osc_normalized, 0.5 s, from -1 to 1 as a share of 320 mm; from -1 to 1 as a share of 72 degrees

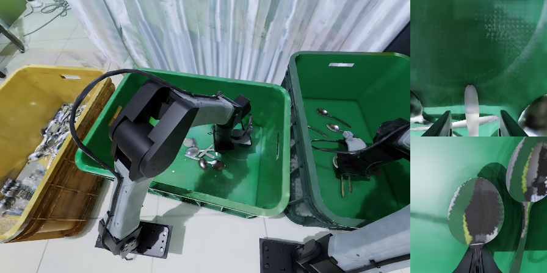R 279 -423 48, 1 -1 -100, -3 -100 1, 5. L 330 -2 47, -1 1 -100, -99 -16 0, 37. Camera 56 -3 653, 46 11 -88, 12 -99 -6

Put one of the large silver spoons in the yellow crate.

[-0.005, -0.005, -0.024, 0.007, 0.006, 0.000, 1.00, -0.006, 0.003, -0.051, 0.002, 0.003, -0.002, 0.22]
